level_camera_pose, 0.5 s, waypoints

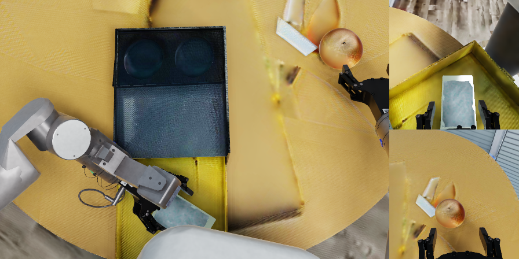R 299 917 356, -4 58 81, 100 2 4, 70. L -35 991 128, 60 71 -37, -52 0 -85, 70. Camera 1046, 0 96 26, 100 0 0
R575729339496558581600502504070 L491748282560571463448500415070

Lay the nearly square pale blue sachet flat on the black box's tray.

L492750281560571463447500415070
